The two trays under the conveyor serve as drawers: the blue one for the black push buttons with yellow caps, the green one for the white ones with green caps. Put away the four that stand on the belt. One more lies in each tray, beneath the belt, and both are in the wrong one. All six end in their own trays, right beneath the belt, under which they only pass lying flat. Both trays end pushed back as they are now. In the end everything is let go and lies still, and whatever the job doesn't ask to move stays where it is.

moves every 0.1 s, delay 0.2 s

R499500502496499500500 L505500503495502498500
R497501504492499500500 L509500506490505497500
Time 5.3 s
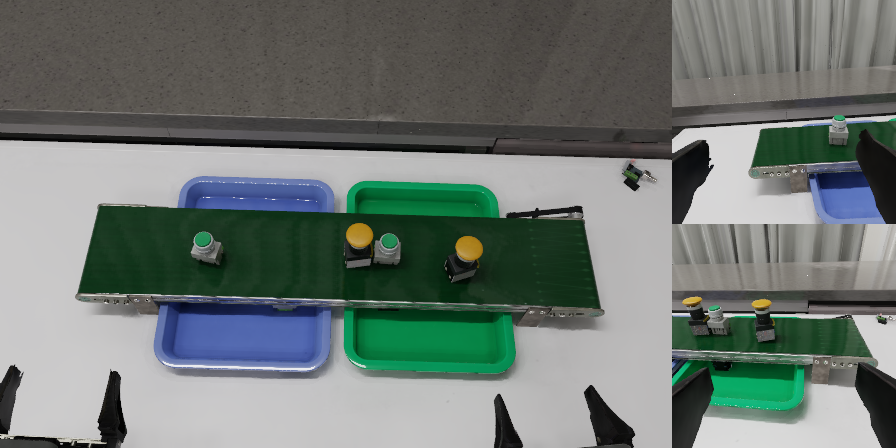C561 R567676294492516598600501508100 L433665297504505600600506496100

R491503511482496500500 L522503515479509493500
R485500516475494501500 L533500521471513489500
R475500523468493502500 L543505526464512488500
R469506527462494503500 L548514528459510489500
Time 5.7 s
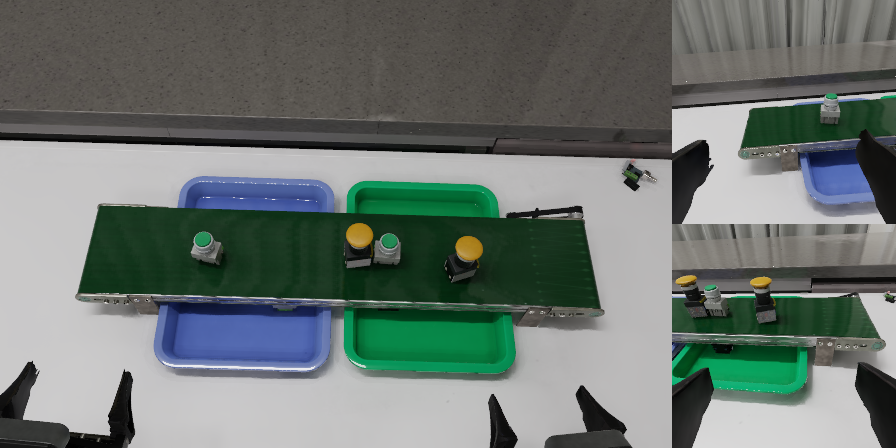C561 R565681295490532594599503510100 L436670300510524597599503489100

R465517530459498501500 L550530529456504495500
R465525531459501497500 L549541530455500501500
R466530531464505493500 L547547530459495507500
R466532531468506490500 L546549530463494510500
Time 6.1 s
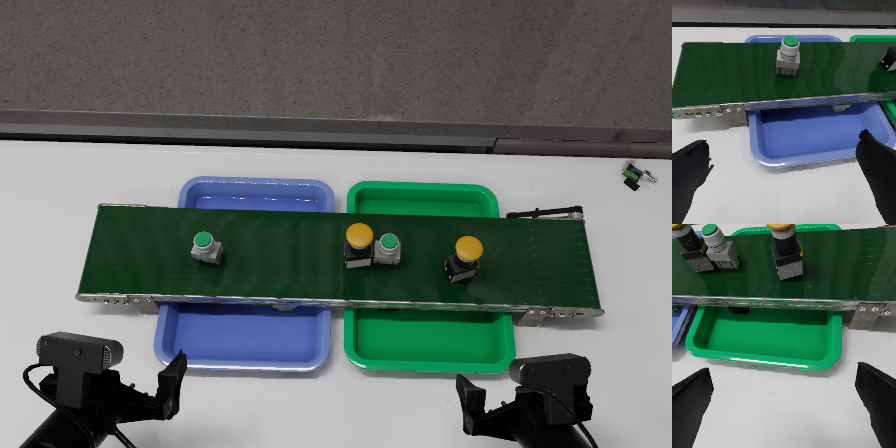C561 R556687302482570569598513512100 L451679307522566572597487481100

R470527527476508488500 L544543523472492511500
R475520525483508488500 L540534518480492512500
R484510518490507490500 L528520509488493510500
R491503513495505492500 L518508504493494508500
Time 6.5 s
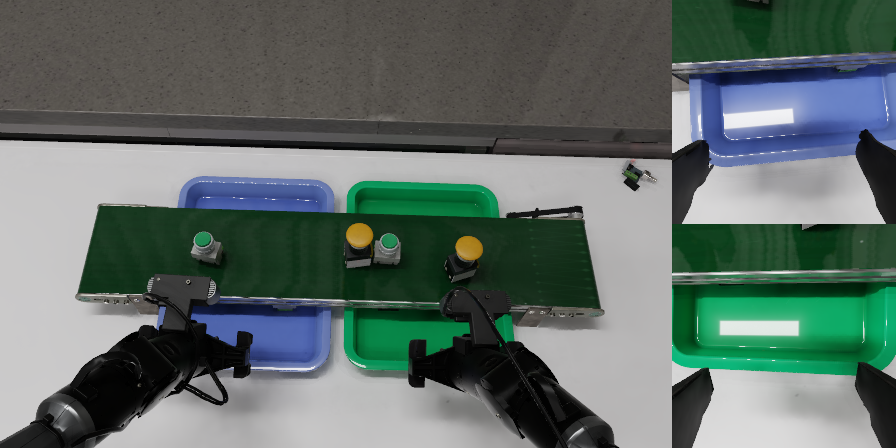C561 R544700311492592539600508500100 L466698315509591540599494491100

R499495507498502494500 L506497500497496505500
R503490504500501495500 L500490499499497503500
R505487502501500496500 L496487499501498503500
R506487501501499496500 L496486499501499503500
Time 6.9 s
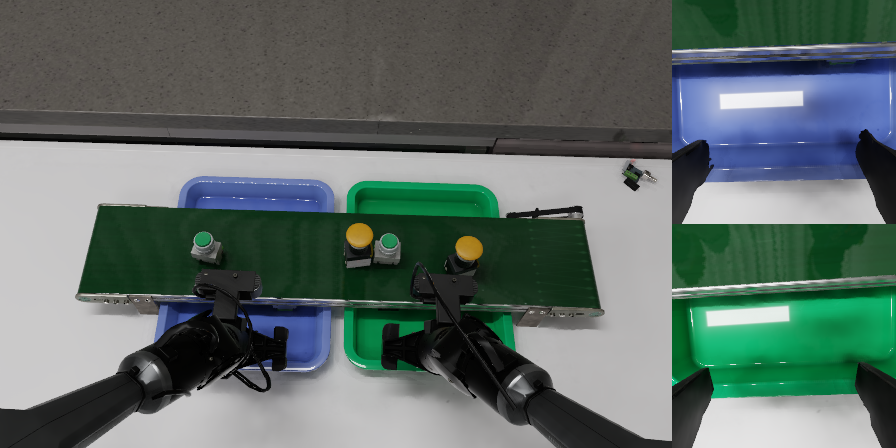C561 R540705315499595531600503494100 L473706317502595531600500495100

R506487501502499496500 L496486500501498502500
R506487502502499496500 L496486500
R505488501502499497500 L496487499
R504491501 L497490499
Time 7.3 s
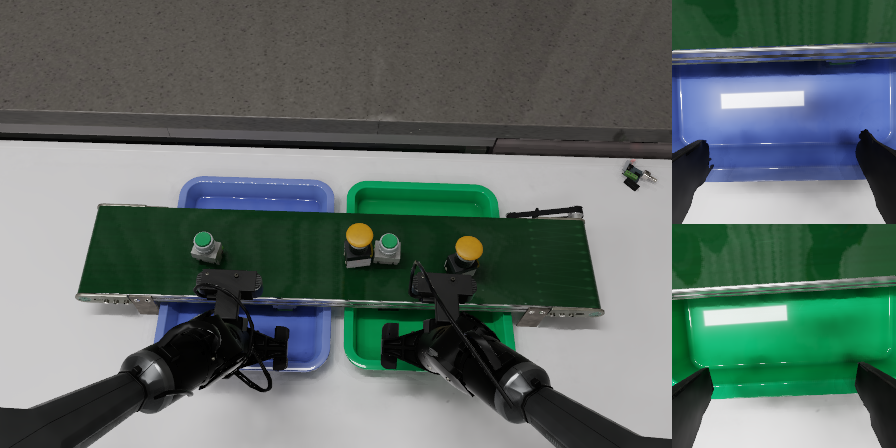C561 R540705315501595531600501494100 L473705317501595531600501496100

R502494500 L497494499
R501497500 L498498500
L499499500
hold
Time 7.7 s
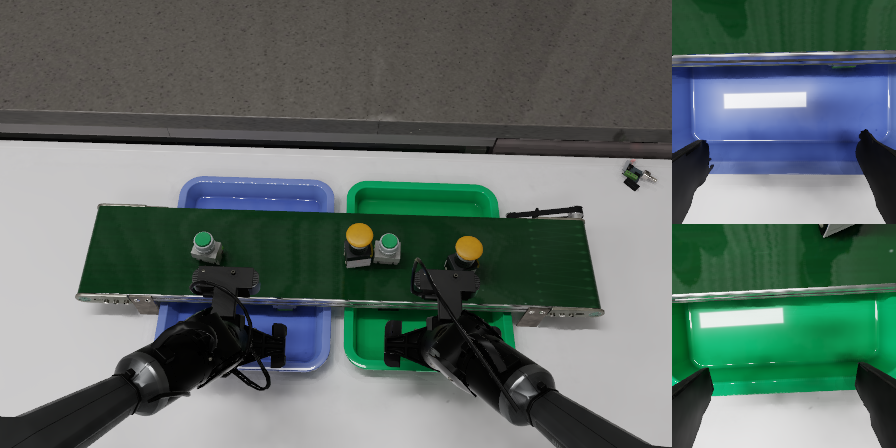C561 R541702315503595532600499495100 L473702317499595532600502497100

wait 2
R500506501498500500500 L501505501498500501500
R500511501496500500500 L501510502496500501500
R500523503491500500500 L502522503492500501500
R500533505487501501500 L503533503487500500500
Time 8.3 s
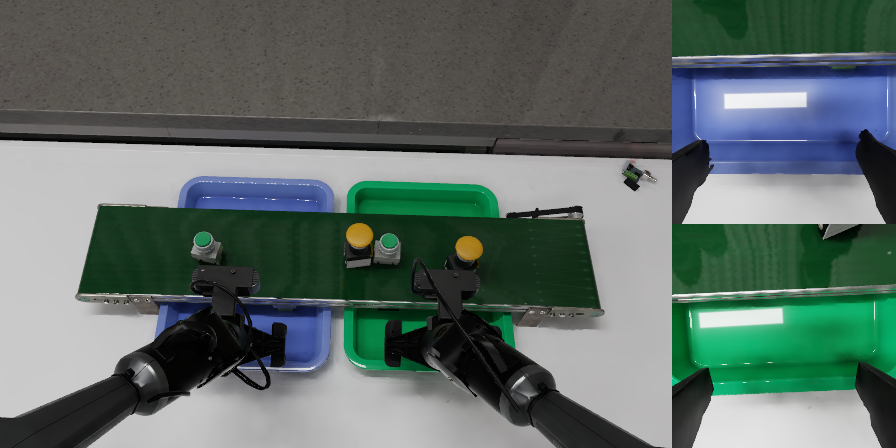C561 R541702315503595532600499496100 L473702317499595532600502497100

R499532504488501501500 L503532502488499499500
R499526502491502502500 L503525501490499499500
R500515493494503502500 L501515492494498499500
R502509485496504502500 L498508484495497499500
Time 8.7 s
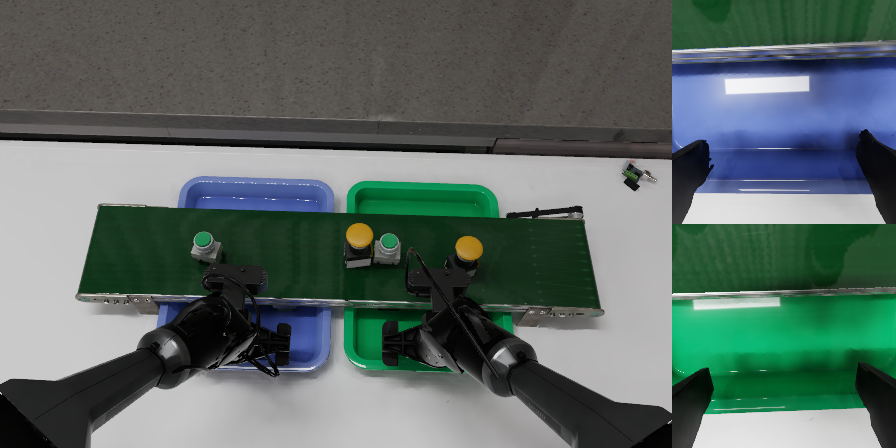C561 R541710316503598520600497497100 L474710318498598521600503496100

R506506471495506501500 L493506468495495499500
R510506457494508501500 L488506456494493499500
R510506444492507500500 L490505443493493500500
R509508434491507499500 L491507435492494501500
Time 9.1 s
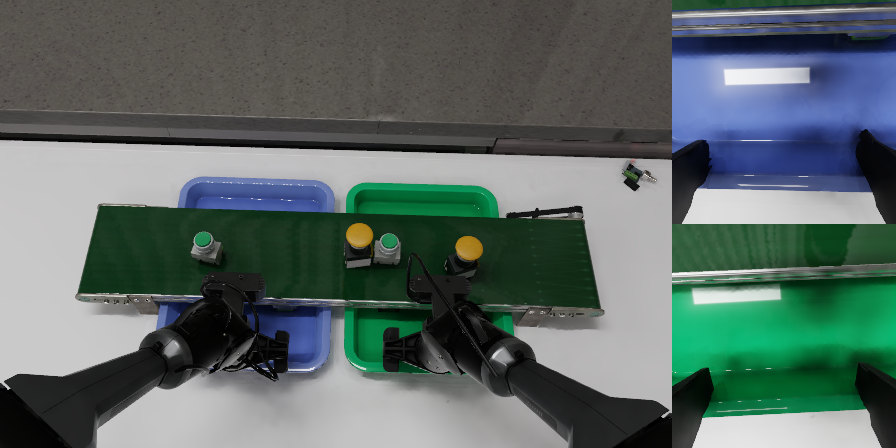C561 R542712313503598517600498495100 L472712314497598518600503498100

R507509431490504499500 L493509431491497501500
R507510431490502498500 L494510432492499502500
R507510439491500497500 L495509440493501502500
R508510446492499497500 L494509448493501503500
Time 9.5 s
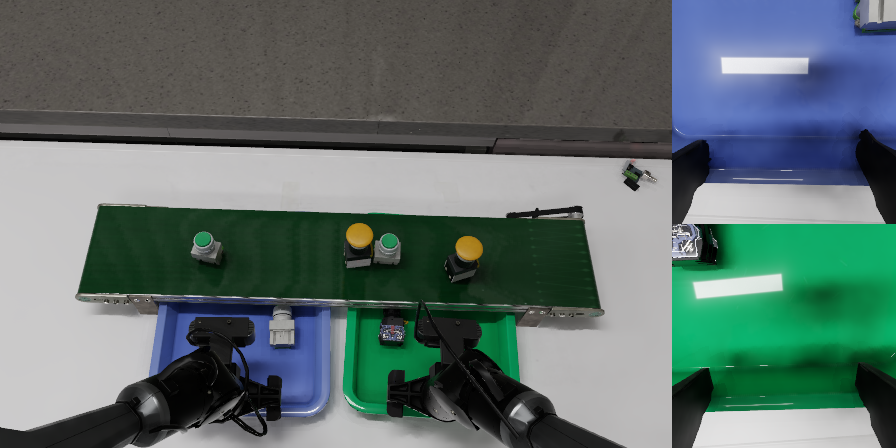C561 R542712296501599514600500492100 L471712296498599514600502500100

R508509459493499497500 L493508461494501503500
R509509468494500496500 L492508470494500503500
R506506480495500496500 L490506480496499503500
R504504488497500496500 L489504486497498502500
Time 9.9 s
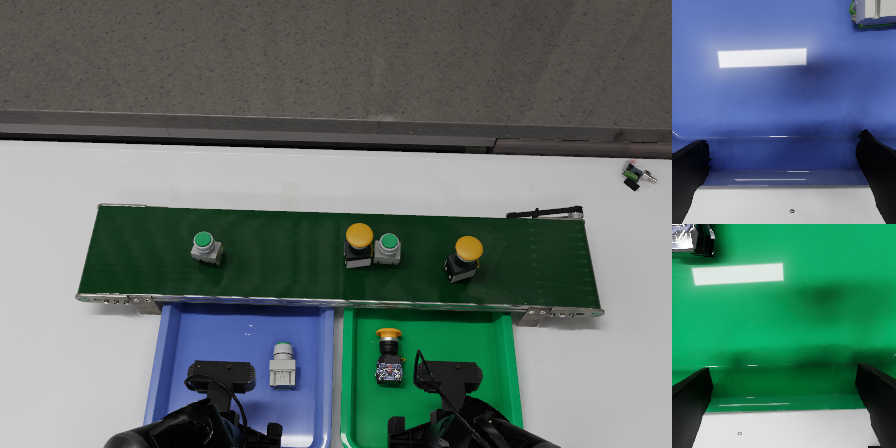C561 R541712283500599512600500496100 L472712283499599512600501496100

R496497501501498497500 L482497493499493499500
R488491512505496497500 L475492499501489496500
R478482531509498498467 L460484508506479492500
R472477544511501499467 L449479514509471489500
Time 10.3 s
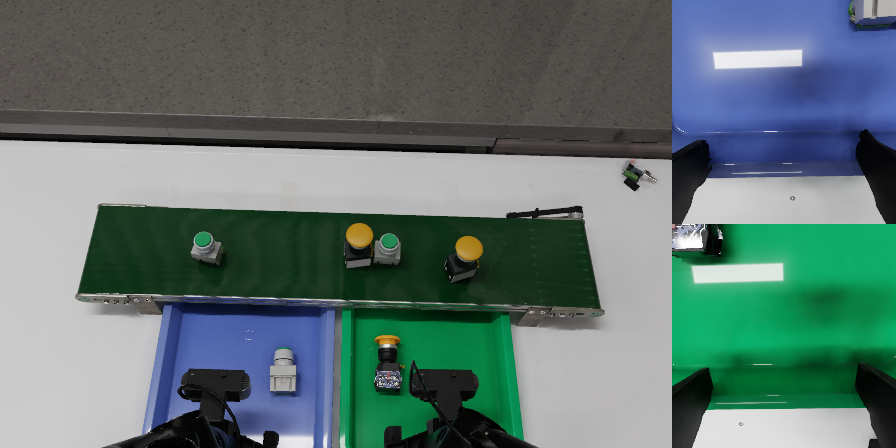C561 R539711282500599513600500499100 L470709282503599514600497498100

R473479551511504499480 L440479518511464489500
R476483552510506498500 L438481520512461490500
R485491541507506497500 L437488521508460494500
R492495531504506497500 L439493522505459496500
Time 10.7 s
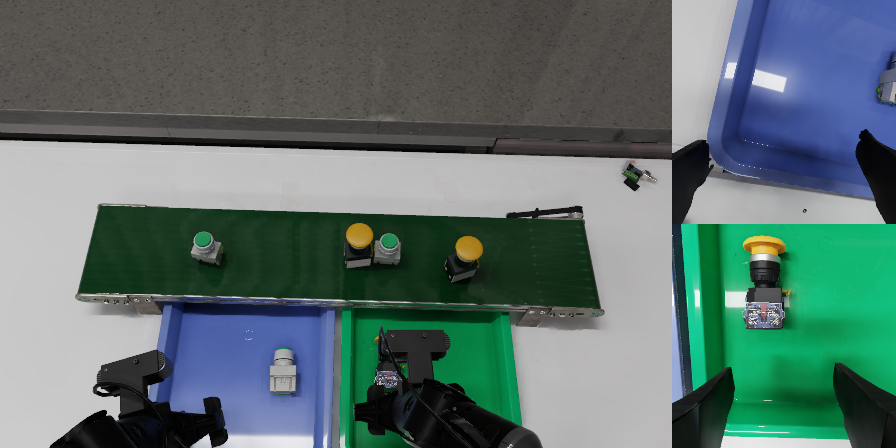C561 R529702297499596527600501500068 L455700289510595530594481528100

R500501517501504497500 L440500522498461499466
R503503508500503498500 L441504523495463499466
R505505503499502498500 L446504523494468499479
R505505501499502498500 L450506522493471498500
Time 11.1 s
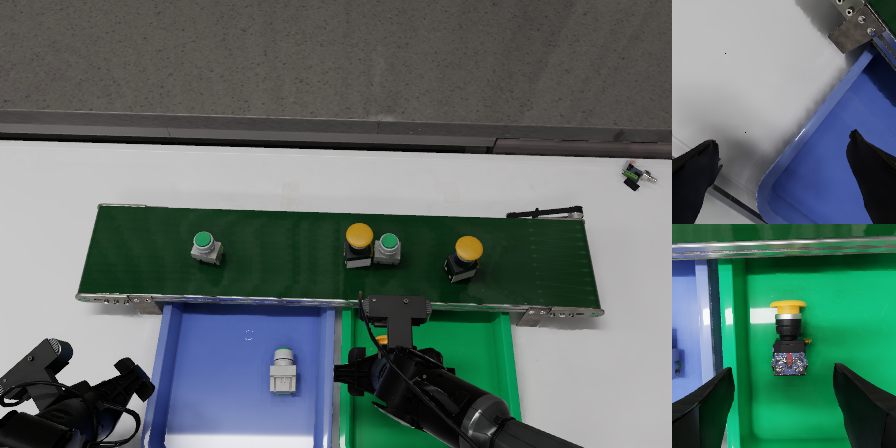C561 R525699306501594533600500497067 L435695297497592540570474566078

R505504501 L463506516494480498500
R505504501 L474507512496486498500
R504504501 L488507506497493498500
R503503501 L496507504498497498500
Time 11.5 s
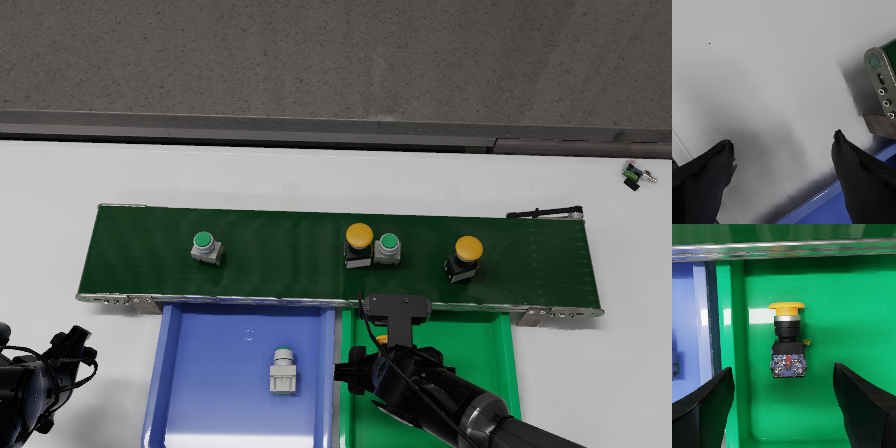C561 R525700307501594533600500496067 L419695303486594532547478586066

R502501500 L500507503
L500507502
L501507502
L501507502
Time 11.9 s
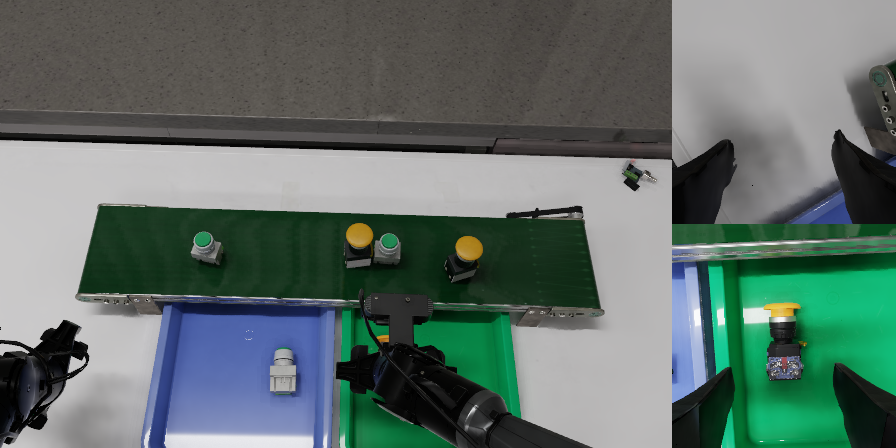C561 R526700307503595532600499495067 L417695303485594530544479587066

L501506503
L500503502
hold
hold
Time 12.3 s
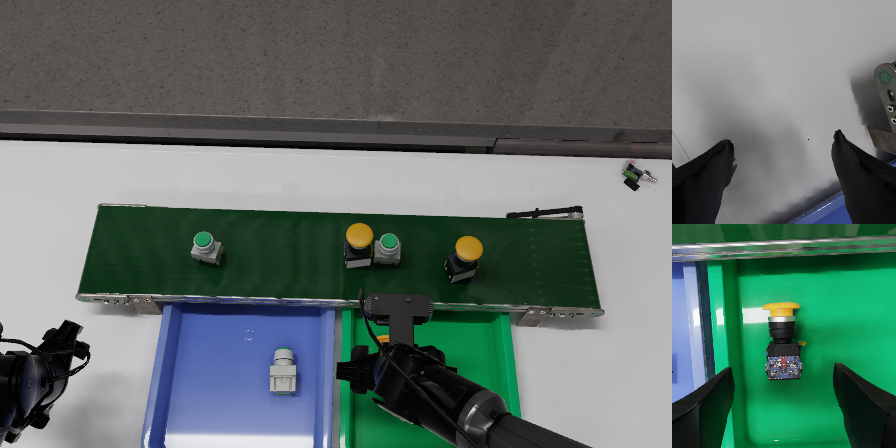C561 R526700307503595532600499495067 L417697304486595529543479588066

hold
R500504500
R500507501
R499518503500498499500
R499529504500497499500
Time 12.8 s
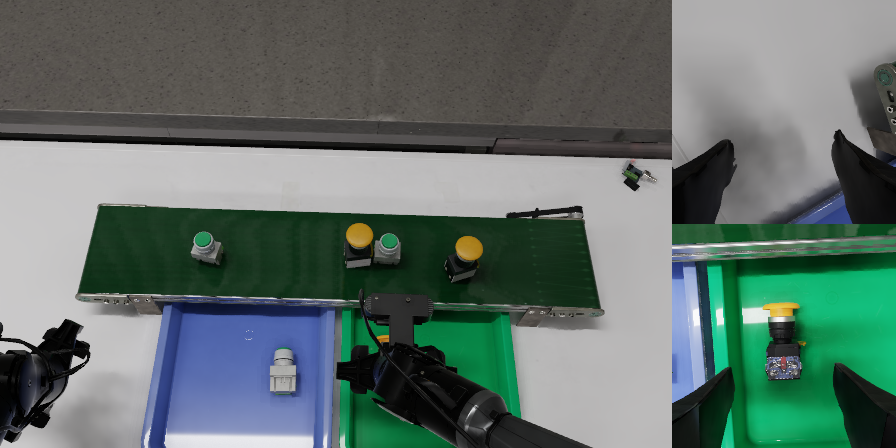C561 R526700307503595532600498495067 L417697304487595529543479588066

R499535504
R500537504499498501500
R499528503
R499521501
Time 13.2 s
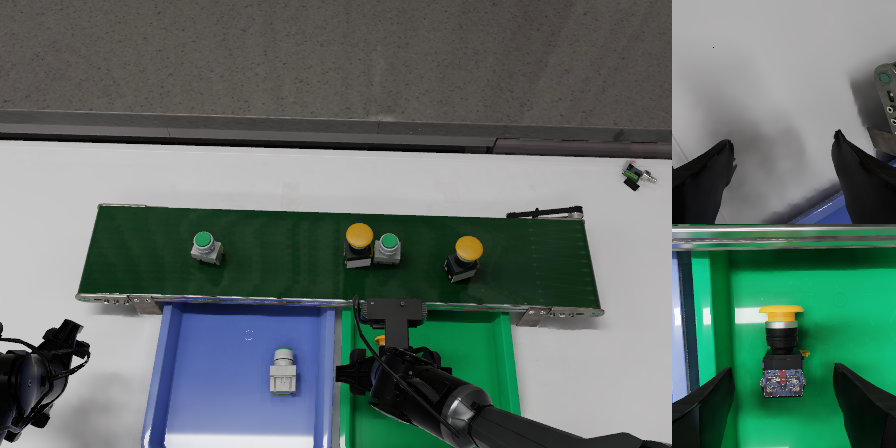C561 R526708308504595532600497497067 L417697304487595529543479588066

R499512500
R500507499
R500503498499500501460
R500501498499500501460
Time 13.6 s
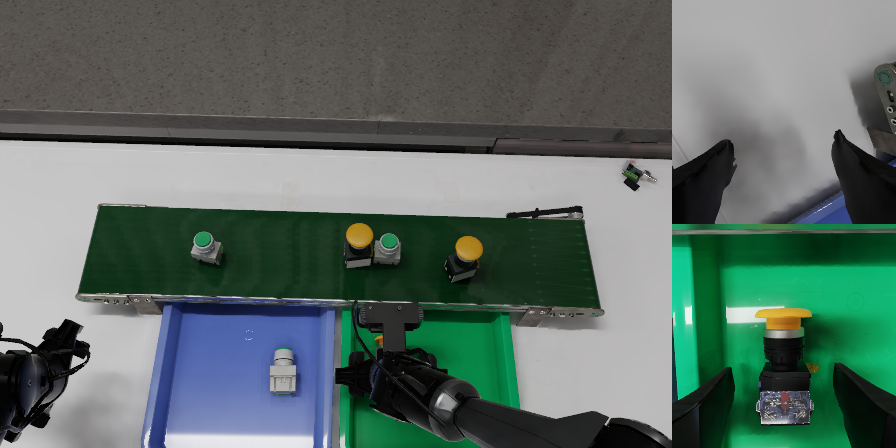C561 R526714310503595532600497498067 L417697304487595529543479588066

R500495498501500502460
R500488498502500504460
R500482497504500505460
R499479498505500506460
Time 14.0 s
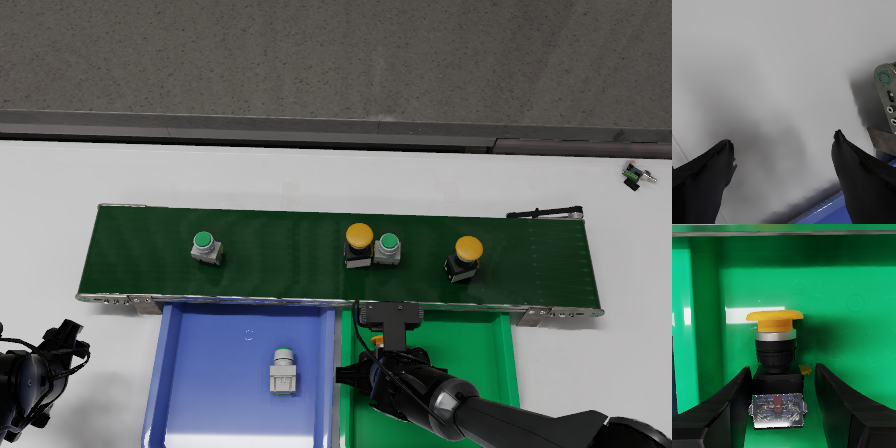C561 R526714310503594533600498498042 L417697304487595529543479588066

R500486498503500505490
R500492498502500503490
R500497498
R499498498
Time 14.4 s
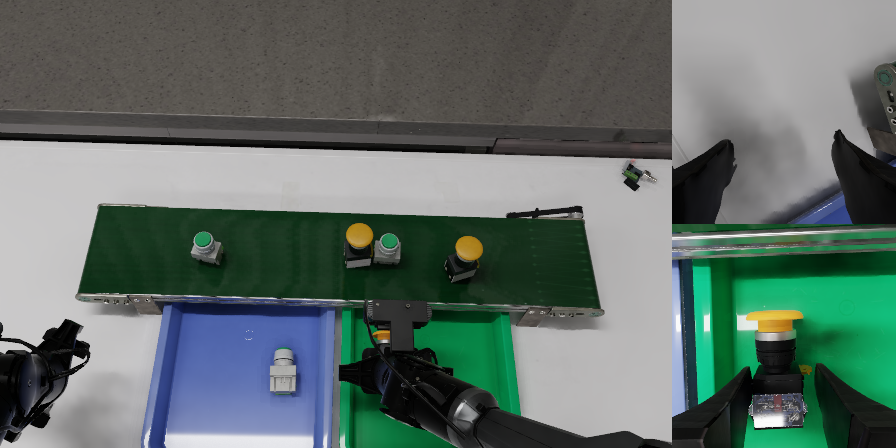C561 R526709310499593537600502497042 L417697304487595529543479588066

R499498498
R499498498
R498499498
R498499499
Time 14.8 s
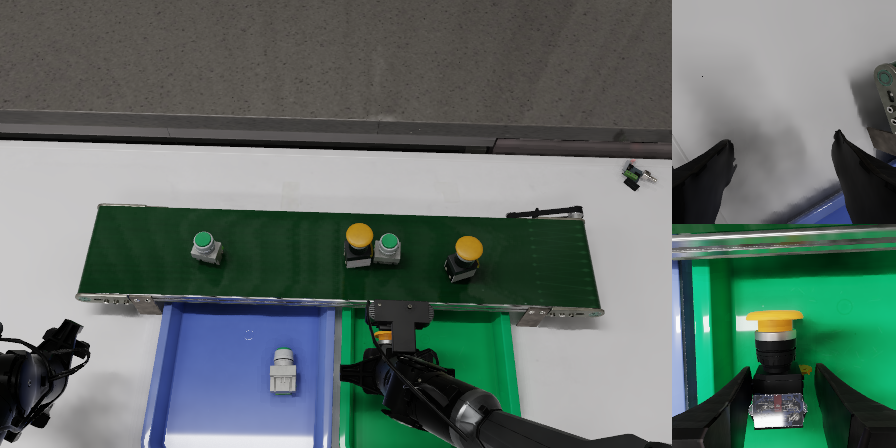C561 R526709310499593537600503497042 L417697304487595529543479588066

R498500499
R498500500
hold
hold
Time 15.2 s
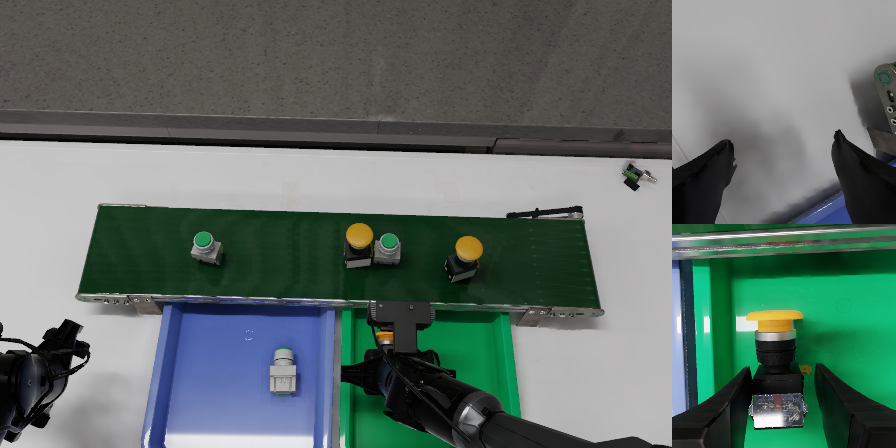C561 R526709309498593537600503497042 L417697304487595529543479588066

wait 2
R497496499500499500490
R495492499501499501490
R481482497502497502490
R468473496503496502490
R445472495502495499490
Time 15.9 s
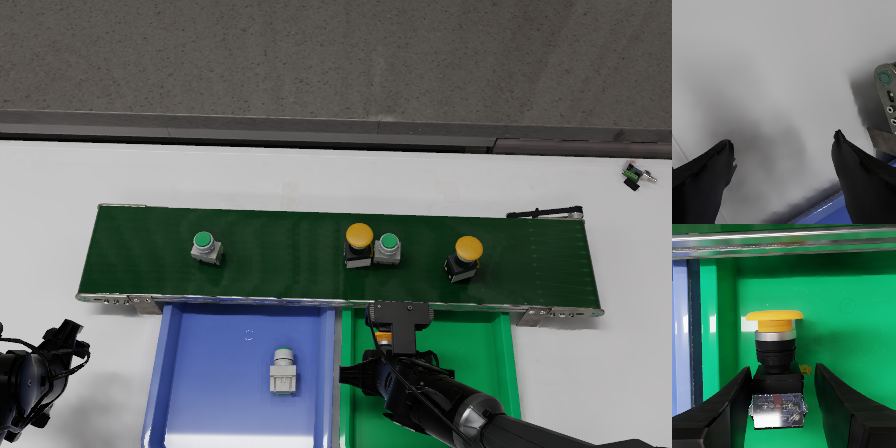C561 R525708309497592538600504498042 L417697304487595529543479588066

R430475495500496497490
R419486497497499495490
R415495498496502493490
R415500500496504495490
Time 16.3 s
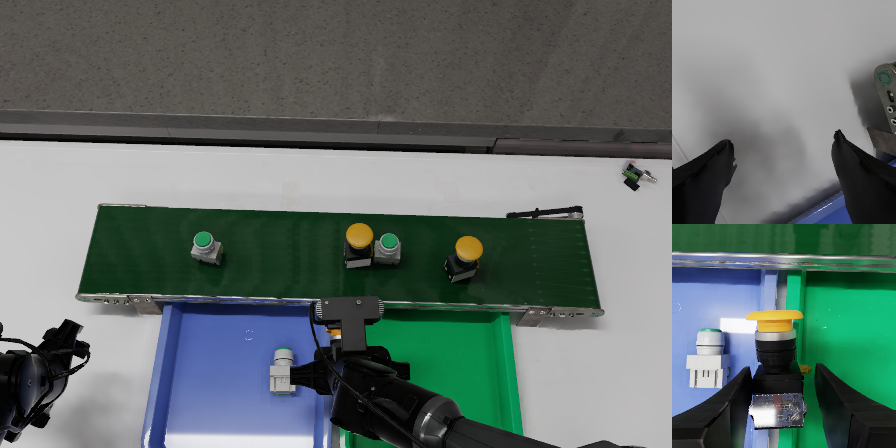C561 R506700309494591540600504505042 L417697304487595529543479588066

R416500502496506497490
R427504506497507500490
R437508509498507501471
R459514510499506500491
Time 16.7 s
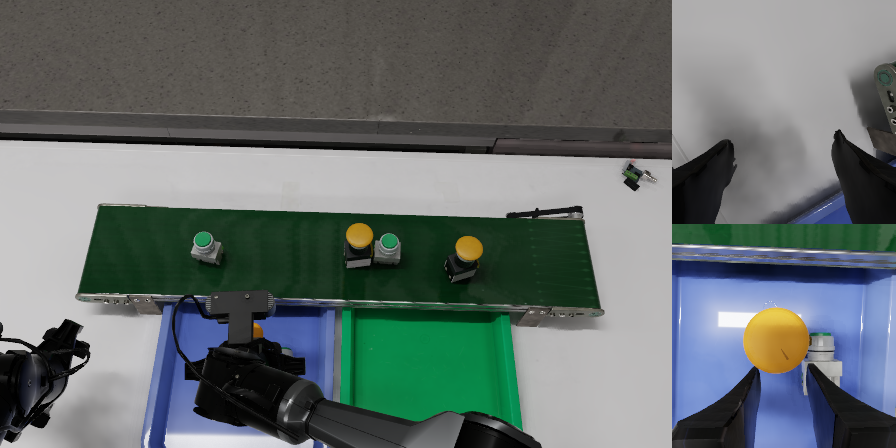C561 R476702310499593536600500503020 L417697304487595529543479588066

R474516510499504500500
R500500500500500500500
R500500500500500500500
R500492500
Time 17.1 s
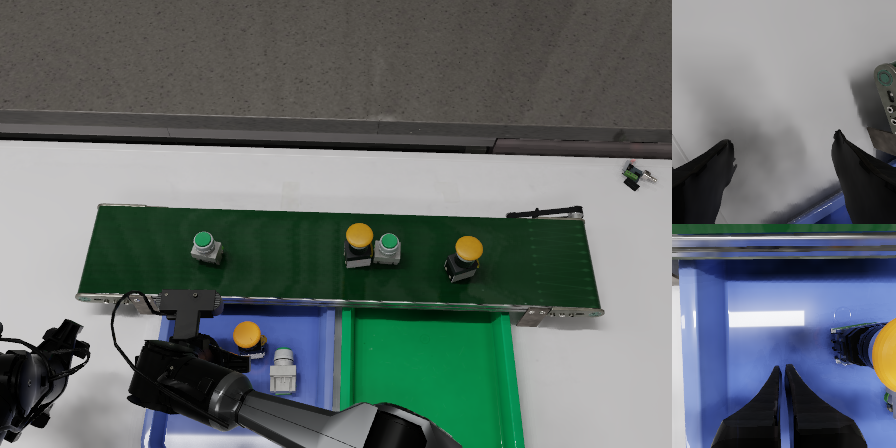C561 R462712313502594534600498499000 L417697304487595529543479588066

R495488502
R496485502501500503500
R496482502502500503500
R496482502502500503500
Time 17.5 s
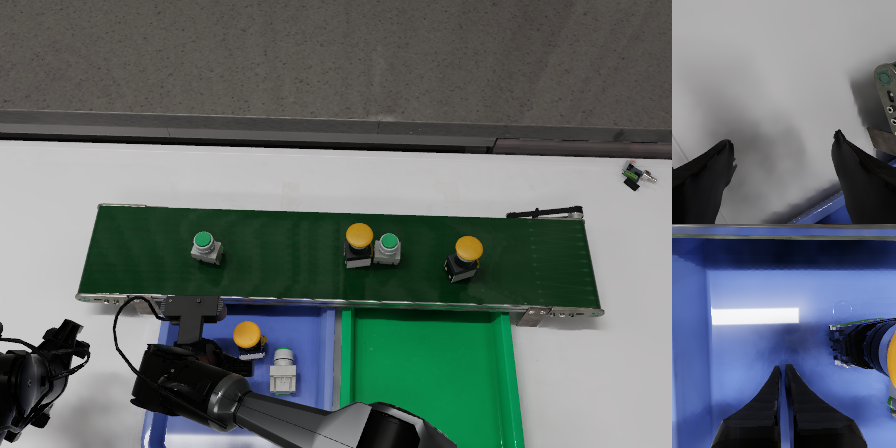C561 R463715313505594533600496499000 L417697304487595529543479588066

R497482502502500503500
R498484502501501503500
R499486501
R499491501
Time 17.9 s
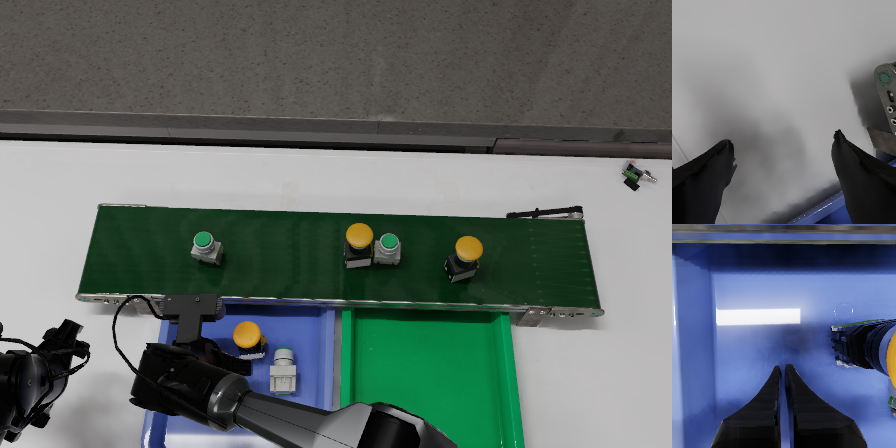C561 R463714313503594534600497499000 L417697304487595529543479588066

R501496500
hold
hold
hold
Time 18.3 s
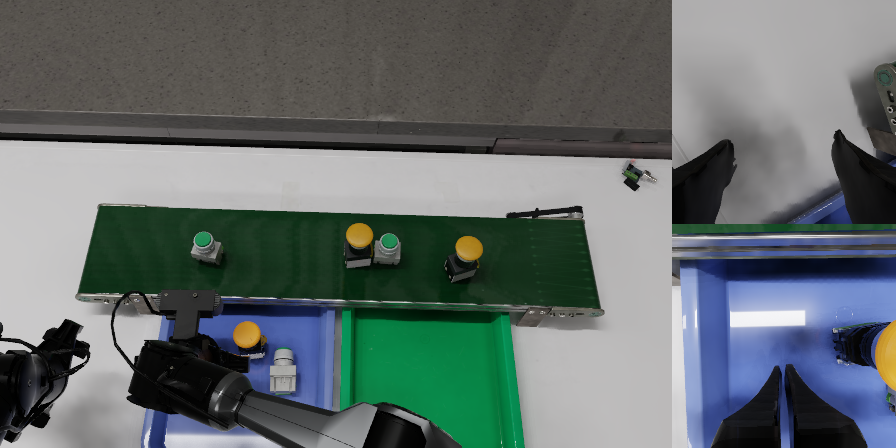C561 R461711313501594535600500499000 L417697304487595529543479588066

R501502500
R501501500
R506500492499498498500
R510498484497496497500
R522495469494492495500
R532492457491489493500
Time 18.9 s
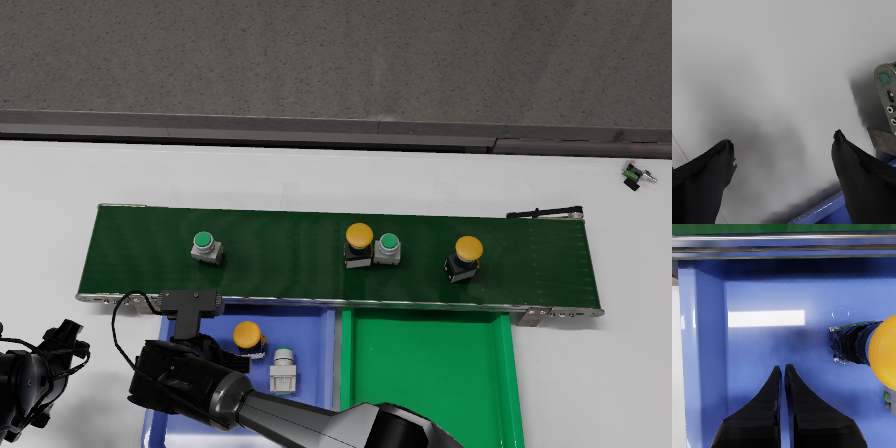C561 R463710313502594534600499498000 L417697304487595529543479588066

R541488462489490494540
R546486474489493497540
R545488498490499500540
R544492518491505502536
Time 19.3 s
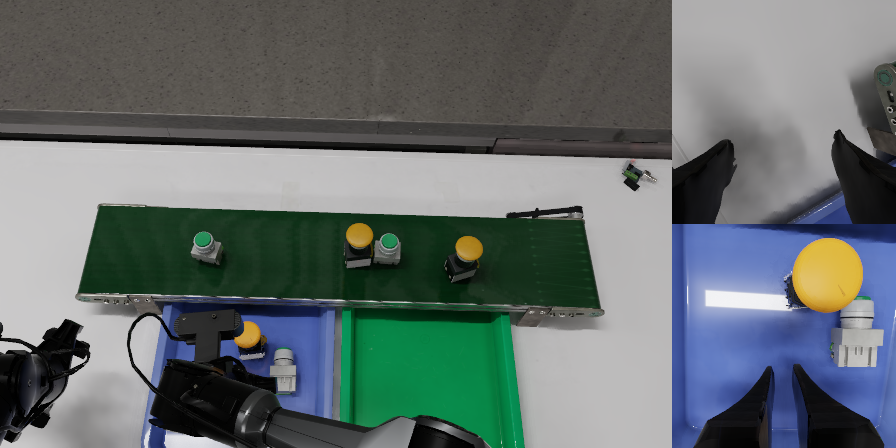C561 R474705301505597525599493508020 L417697304487595529543479588066

R533498525493507503522
R523502523495506502509
R511506512497503501500
R503509504
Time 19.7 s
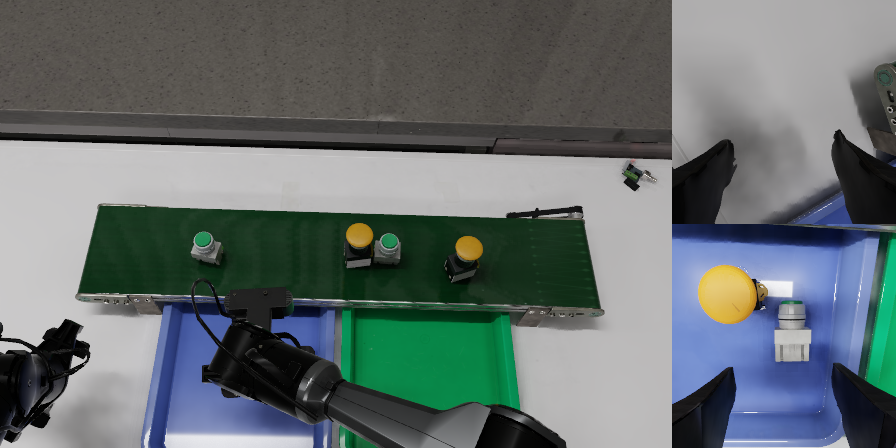C561 R487699305503598518600496503066 L417697304487595529543479588066

R500510499
R499510498
R499510498
R499510498
R500509499
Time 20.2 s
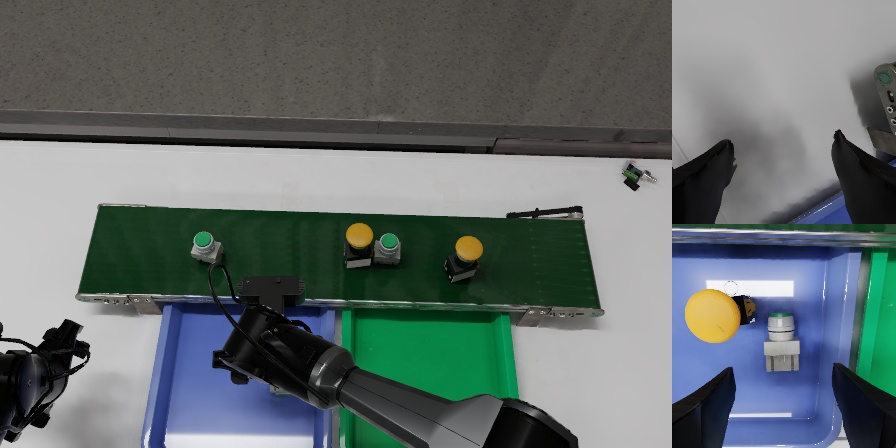C561 R489698307503598517600497501066 L417697304487595529543479588066

R500508499
R501506500
R501504500
hold
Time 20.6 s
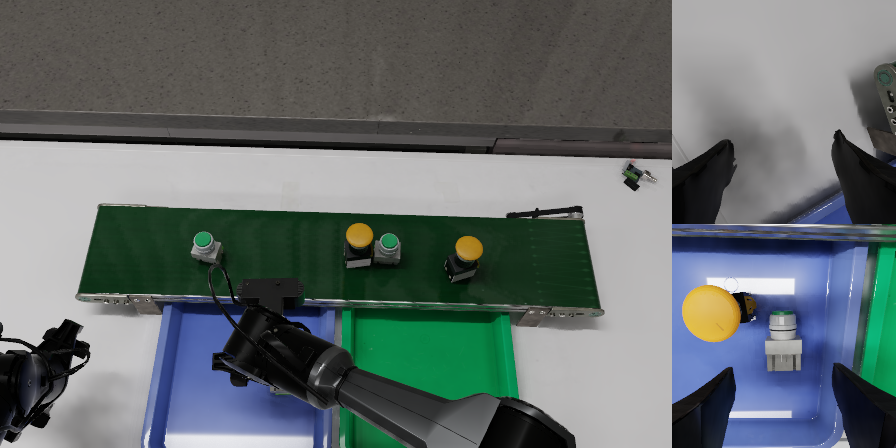C561 R489700307502599516600497502066 L417697304487595529543479588066

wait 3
R500504500
R500508501
R500518502
R500526502
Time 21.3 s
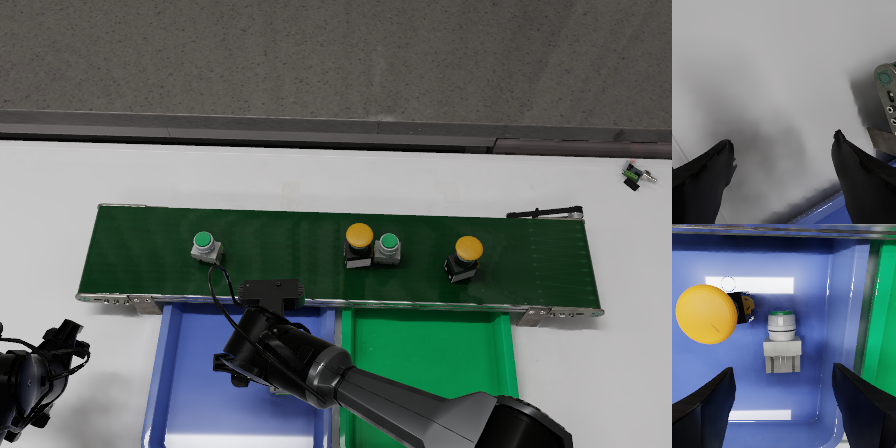C561 R489701307503599516600497502066 L417697304487595529543479588066

R500532503
R499534503
R499526504
R500517504500501500500
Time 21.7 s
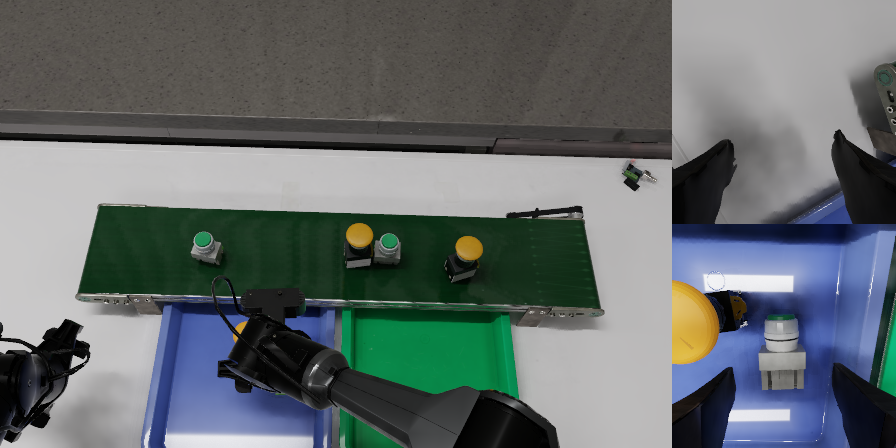C561 R489710307503599515600497502066 L417697304487595529543479588066

R500508503
R500503503
R500499502501500500460
R499497501501500500460
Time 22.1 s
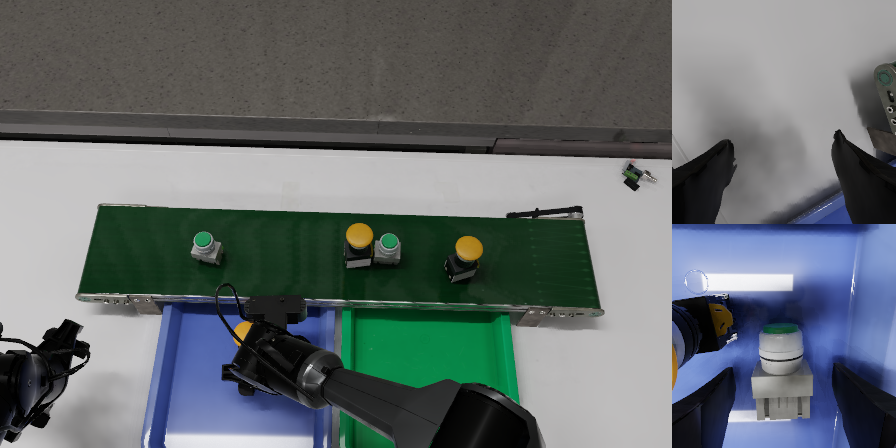C561 R489716308503599514600497501066 L417697304487595529543479588066

R499491501502500502460
R499484501503500503465
R499478501503500504465
R498473502504500505465
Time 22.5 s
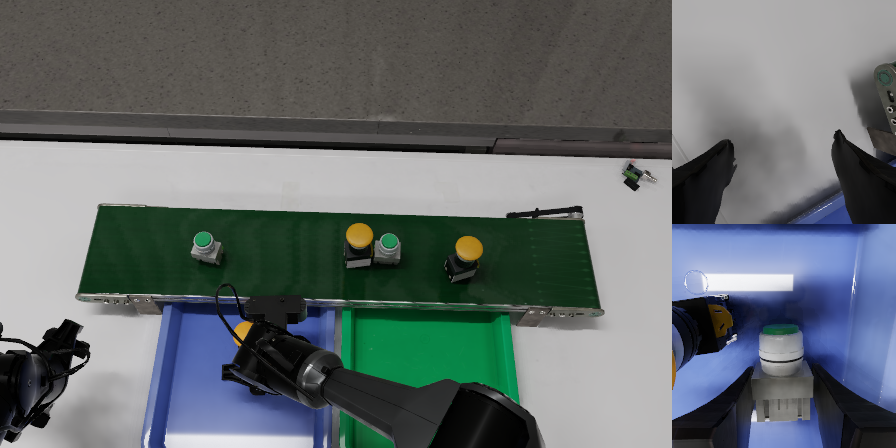C561 R489716307503599514600497501036 L417697304487595529543479588066

R499479502503500504490
R500486501502500502490
R500492501
R500494501
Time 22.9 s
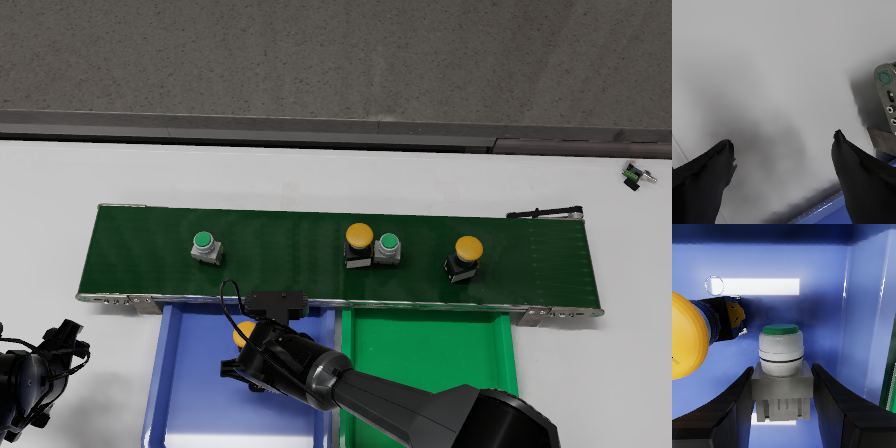C561 R489711308499599517600501501036 L417697304487595529543479588066

R500493501
R500493501
R500494501
R500496501
R500498501
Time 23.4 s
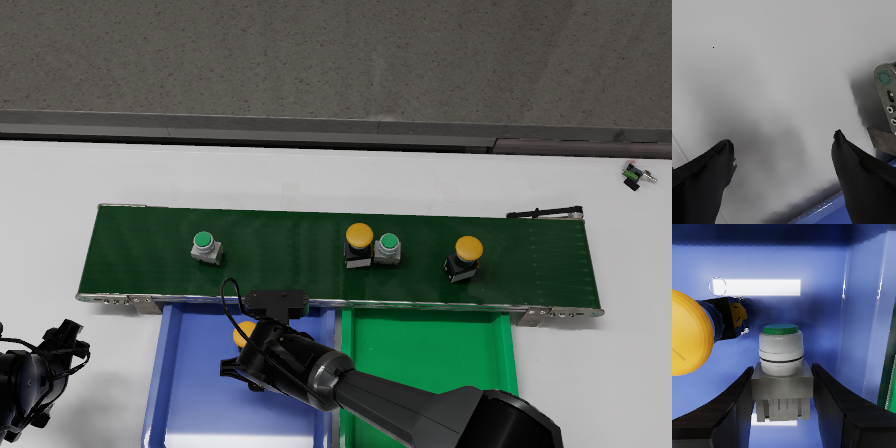C561 R489710308499599517600501501036 L417697304487595529543479588066

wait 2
R499497501 L506500501503501499500
R499495501501499501490 L512500501507503498500
R501491502502498503490 L528498502516508495500
R503487504503497504490 L542497502523514493500
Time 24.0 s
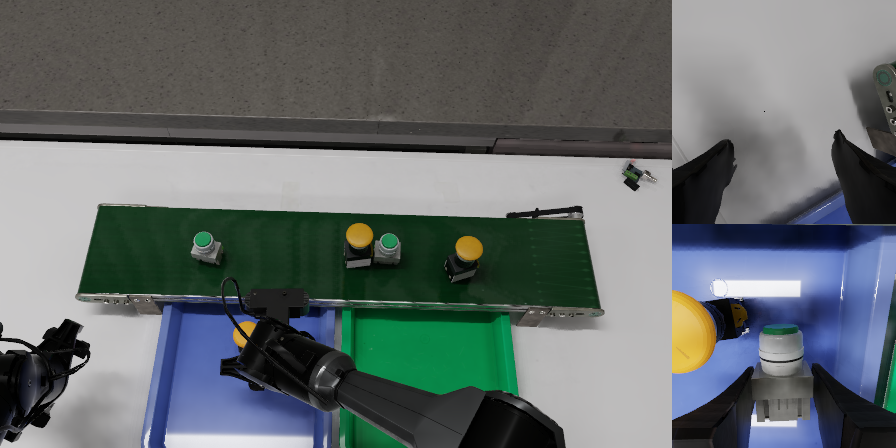C561 R489709308499598518600501501036 L418697304487594530543478588066

R517484506504497504490 L555495504530519492500
R528482508504497505490 L562493506534523492500
R548486511504499504490 L565491507533525494500
R561492513503501502490 L565489508530526496500
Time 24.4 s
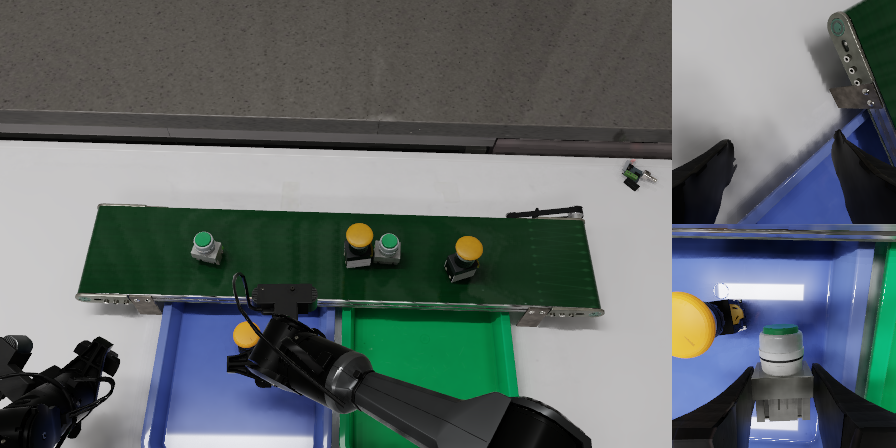C561 R492704309496598520600504503036 L432697303501585552553455572066

R565505513501503500490 L559489509524524499500
R542509509 L542491508517516503500
R539516509499503499490 L542496508514515509500
R532525509497502497490 L546504508514515518500
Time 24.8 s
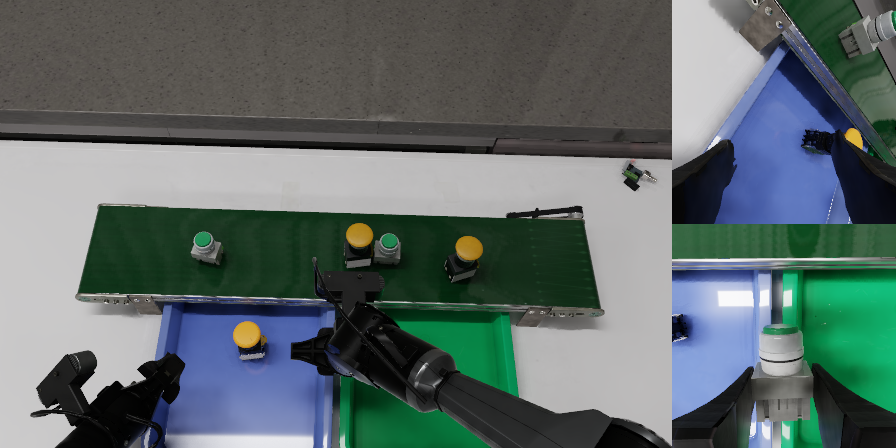C561 R512700311495597523600505500036 L453695304527567569567435536066

R532534509495503496490 L554508508516517525500
R519535507494501495490 L550508511522513533500
R508536505494500495490 L542509511526509538500
R501529503495499497490 L526506510527503539500
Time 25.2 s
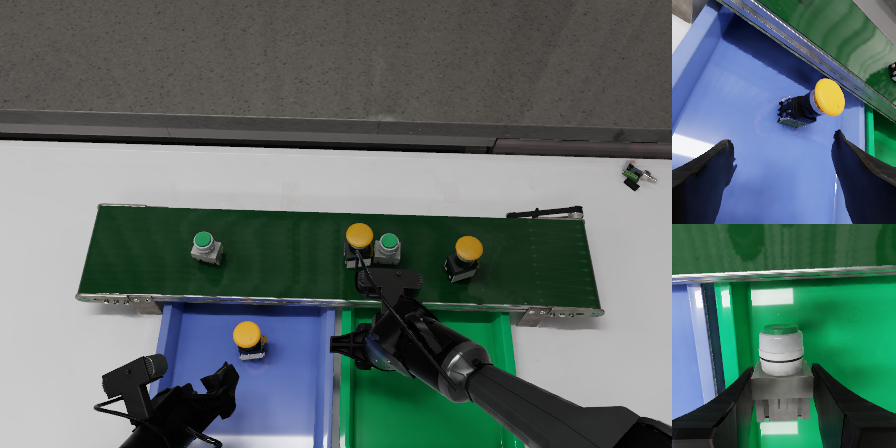C561 R524705314499598520600502496036 L469700303528565570584448514066

R499522503496499498490 L513502509527499537500
R498516504 L504497507522497528500
R497514503 L499493506518496519500
R496509502499500500516 L498489506513497510500
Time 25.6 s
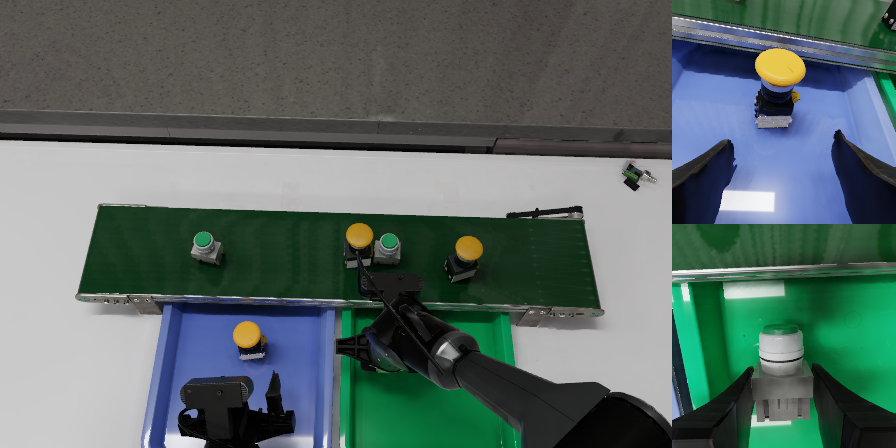C561 R526712314503599515600498496036 L478706305508555583599486499066

R496506502499500501516 L498486505509498504500
R497498503501500502514 L498485505507499501500
R499491504503501503500 L498485505507500500500
R504471508510500509500 L499485505507500499500
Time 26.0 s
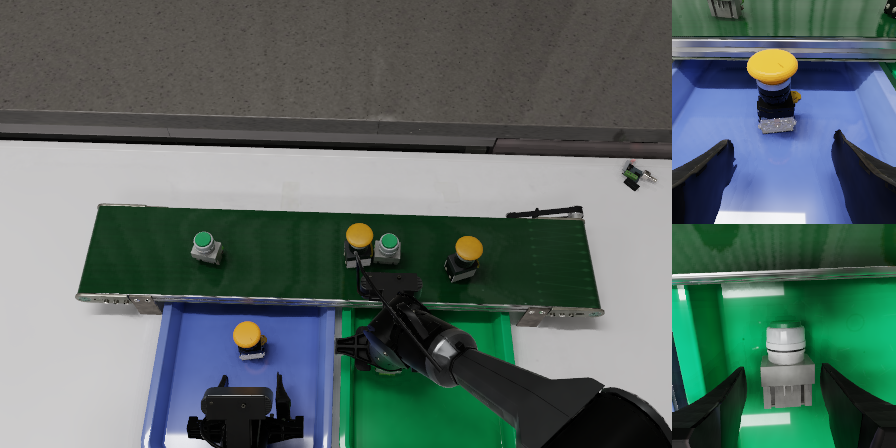C561 R526713314503599515600498496050 L479708305500549587600499500066

R510456511517500513500 L499485505507500499500
R519447515527497517500 L499487504506500499500
R524445519535493519500 L499491502504500499500
R529459523540489515500 L499495501
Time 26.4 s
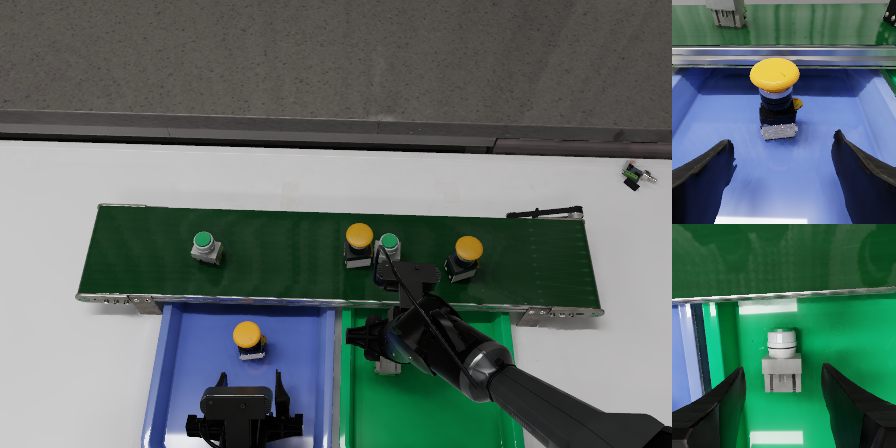C561 R528701317493595529600508495051 L478706306500546589600500500066

R530471526543487510500 L499498500
R530487528542488504500
R529495529540489500500
R527497528538491498516
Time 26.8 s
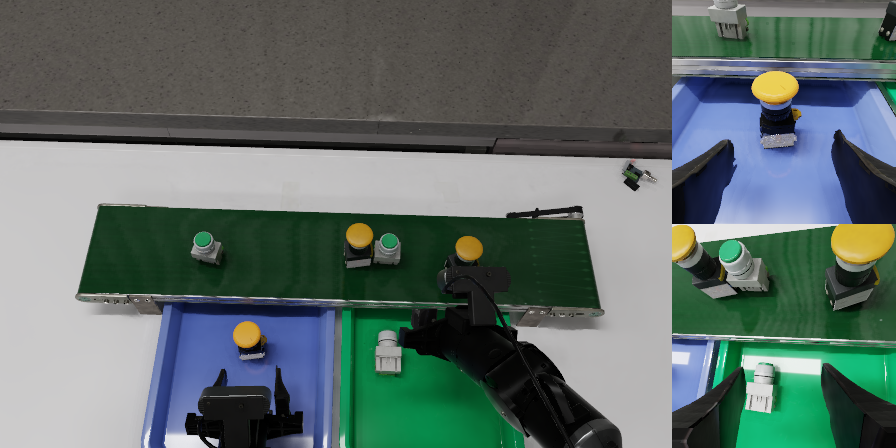C561 R541688322478574563597520510051 L478704307500544590600498501066

R525496527536492497516
R519496523531494497508
R514495520527496499500
R507493515521497500500
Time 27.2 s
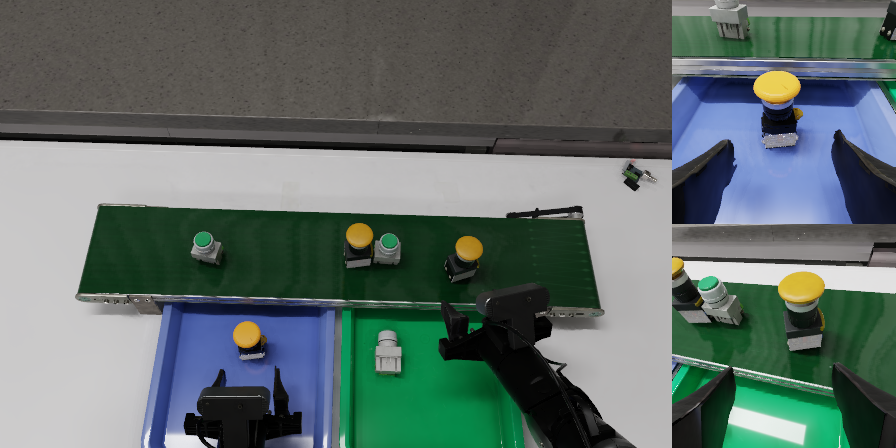C561 R552689328474549583596508525066 L478704307500544590600499500066

R503492511516498502500
R501492508511499503500
R500493507507500503500
R500494507506501503500
